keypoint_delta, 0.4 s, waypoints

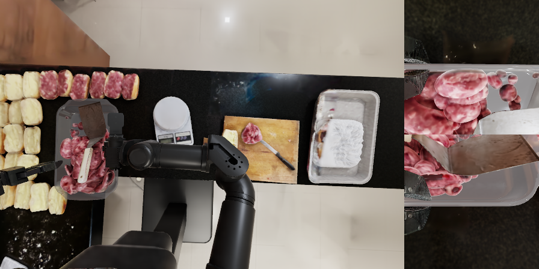R -371 758 -3, -43 90 10, 90 43 2, 7. L -618 759 -81, 43 87 23, 89 -45 1, 7. Camera 803, 0 100 5, 100 0 0

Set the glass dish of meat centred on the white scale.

R500494500506503499493497498 L500499499492503497504497497
